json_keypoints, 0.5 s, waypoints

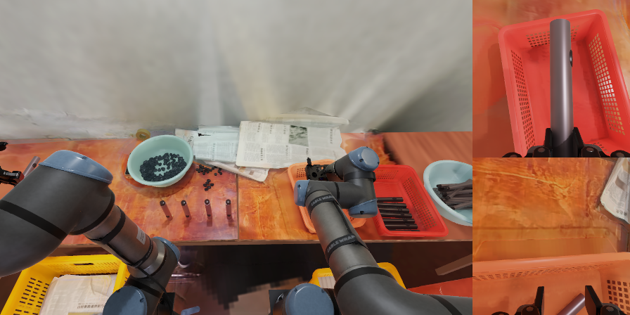R 408 -349 158, 27 25 -93, 95 6 30, 43. L 400 726 251, 29 0 -96, 1 -100 0, 22. Camera -92 -52 964, 64 -1 -77, -2 -100 0
{"right": {"points": [375.3, -379.0, 269.6, 378.1, -351.3, 148.8, 437.8, -347.3, 167.3]}, "left": {"points": [364.7, 725.9, 365.5, 399.9, 705.7, 250.7, 399.4, 747.2, 250.7]}}

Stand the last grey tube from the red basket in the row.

{"right": {"points": [288.9, -491.6, 264.4, 324.4, -448.4, 153.7, 367.1, -492.4, 168.1]}, "left": {"points": [364.6, 725.8, 365.6, 399.8, 716.2, 250.8, 399.5, 736.7, 250.9]}}
